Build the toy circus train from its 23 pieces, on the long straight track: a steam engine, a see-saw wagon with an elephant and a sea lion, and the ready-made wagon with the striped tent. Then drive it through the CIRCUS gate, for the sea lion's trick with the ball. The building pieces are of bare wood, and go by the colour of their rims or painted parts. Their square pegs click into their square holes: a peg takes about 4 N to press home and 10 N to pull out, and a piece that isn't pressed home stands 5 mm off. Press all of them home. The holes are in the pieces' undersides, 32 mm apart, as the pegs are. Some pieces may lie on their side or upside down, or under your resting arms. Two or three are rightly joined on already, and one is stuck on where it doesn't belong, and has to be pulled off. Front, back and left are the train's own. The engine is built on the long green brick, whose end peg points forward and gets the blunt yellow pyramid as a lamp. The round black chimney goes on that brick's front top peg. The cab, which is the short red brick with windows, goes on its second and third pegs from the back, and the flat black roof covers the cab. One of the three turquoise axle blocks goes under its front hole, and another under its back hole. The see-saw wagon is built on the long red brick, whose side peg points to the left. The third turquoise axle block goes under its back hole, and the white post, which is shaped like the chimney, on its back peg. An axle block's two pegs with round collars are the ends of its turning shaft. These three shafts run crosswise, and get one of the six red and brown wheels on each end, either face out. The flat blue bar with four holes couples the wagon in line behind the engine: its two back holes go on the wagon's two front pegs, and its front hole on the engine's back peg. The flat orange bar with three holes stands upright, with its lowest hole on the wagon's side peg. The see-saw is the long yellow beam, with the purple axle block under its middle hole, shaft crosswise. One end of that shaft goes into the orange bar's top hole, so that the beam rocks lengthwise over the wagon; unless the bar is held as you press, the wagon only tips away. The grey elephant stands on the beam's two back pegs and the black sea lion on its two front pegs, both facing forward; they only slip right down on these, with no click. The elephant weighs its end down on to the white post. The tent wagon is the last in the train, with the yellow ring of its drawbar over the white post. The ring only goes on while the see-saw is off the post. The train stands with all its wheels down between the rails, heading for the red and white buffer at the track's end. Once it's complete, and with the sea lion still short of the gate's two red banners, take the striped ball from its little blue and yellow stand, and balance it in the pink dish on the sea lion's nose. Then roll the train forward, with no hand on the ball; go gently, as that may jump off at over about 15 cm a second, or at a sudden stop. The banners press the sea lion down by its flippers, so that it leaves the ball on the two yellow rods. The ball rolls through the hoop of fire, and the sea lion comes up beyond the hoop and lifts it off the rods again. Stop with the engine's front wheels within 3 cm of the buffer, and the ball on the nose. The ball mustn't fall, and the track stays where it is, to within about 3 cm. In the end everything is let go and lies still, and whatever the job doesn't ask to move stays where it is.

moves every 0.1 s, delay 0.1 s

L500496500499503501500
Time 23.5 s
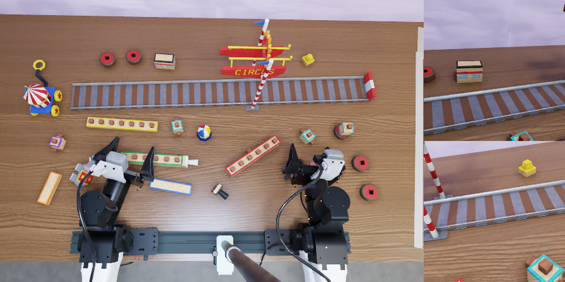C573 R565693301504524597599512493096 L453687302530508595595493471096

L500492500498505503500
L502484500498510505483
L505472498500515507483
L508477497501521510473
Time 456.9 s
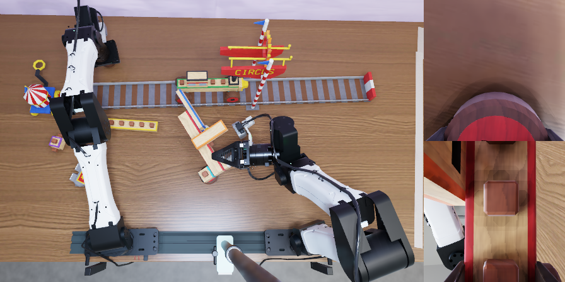C573 R501697295403523501523597513031 L414731389493594533598499522051

L503465495503503501490
L505451494507506501490
L513449485510508501490
L518439486516509501490
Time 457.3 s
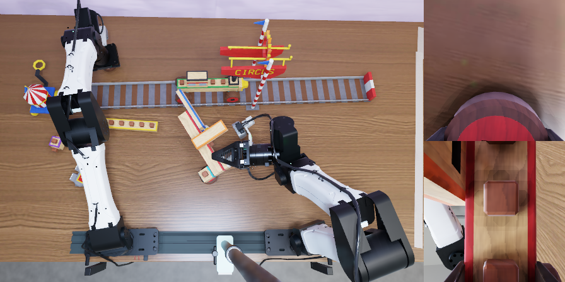C573 R501697295403523501523597513031 L415730383495596529598500519051

L522439487520510502490
L516447503520508502490
L519454505520509502490
L522460500519510501490
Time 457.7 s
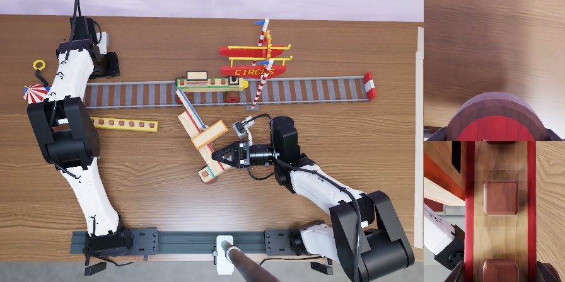C573 R501697295403523501523597513031 L420720373497593537599498511051

L527463485517511501490
L521460496516509501490
L521454500519510501490
L523454499520511501490
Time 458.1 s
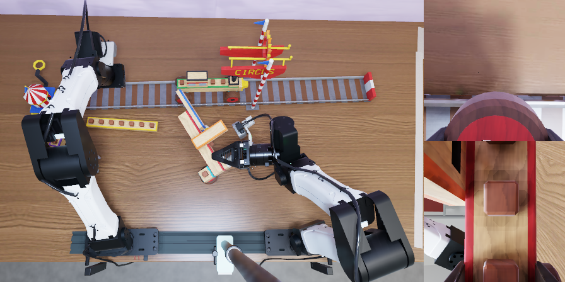C573 R501697295403523501523597513031 L426717365501590543600498502051

L527459485519512501490
L522462493516510501490
L523460496517510500490
L523460494517511500490
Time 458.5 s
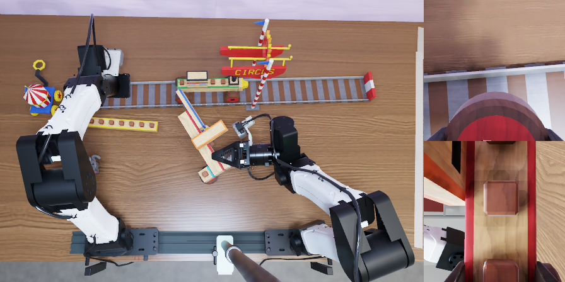C573 R501697295403523501523597513031 L433712357505586551600498493051

L528463483517513500490
L523464491515511500490
L524462493515511500490
L524463491515511500490
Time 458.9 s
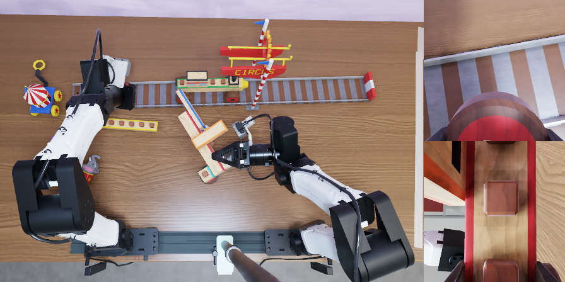C573 R501697295403523502523597513031 L439708349511581557598499482051

L529465480514513499490
L523468487512511499490
L524466488512511499490
L525468486511512499490
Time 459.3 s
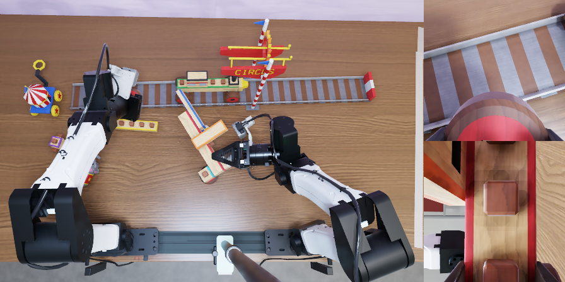C573 R501697295403523502523597513031 L445703341517577561596500472051

L530469476510514499490
L524471484509511499490
L524472482507511499490
L525475478504512499490
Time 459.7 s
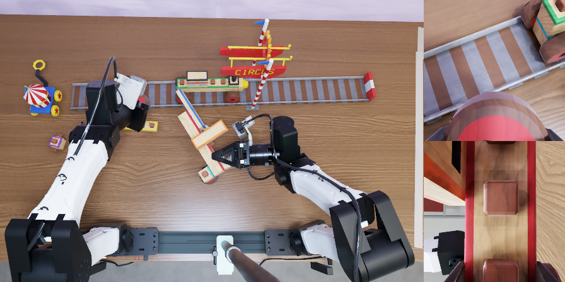C573 R501697295403523502523597513031 L452698334524573564593502462051

L529476469503514499490
L523478476503511498490
L523479475502511498490
L524481472501511499490
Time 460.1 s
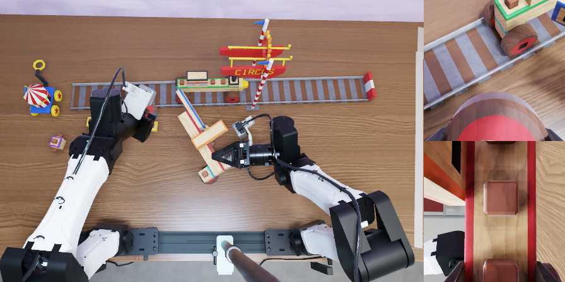C573 R501697295403523502523597513031 L459694326532572562588502452051

L529480466500513499490
L523481473501510499490
L522481473499510499490
L522483471498510499490
